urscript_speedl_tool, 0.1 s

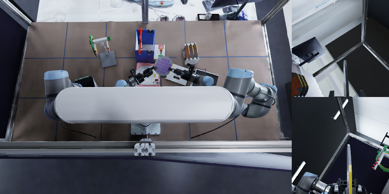R 174 1298 502, -91 -34 22, -18 83 52, 5. L 57 1273 503, 84 -15 53, 18 -83 -52, 42. Camera 1607, -1 98 21, 100 1 0

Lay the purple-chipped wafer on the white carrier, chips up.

speedl(in_tool([0.000, 0.000, 0.000, 0.00, 0.00, 0.00]), a=5) # right
rq_move(255) # right
speedl(in_tool([-0.004, 0.001, -0.001, 0.00, 0.00, 0.00]), a=5) # left
rq_move(134) # left
